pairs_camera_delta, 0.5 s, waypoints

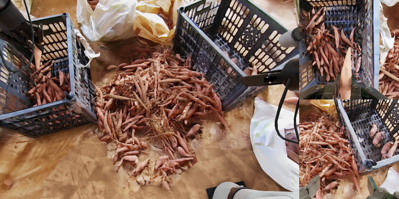R 314 -61 472, -8 -6 99, 98 -16 7, 88. L -401 -184 578, 2 39 92, 98 -20 6, 21. Camera 801, -3 -42 -91

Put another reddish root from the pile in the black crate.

L: position x=-119 y=-15 z=+36 rotation rx=-2.1 ry=+2.0 rz=+3.5 grip=-21
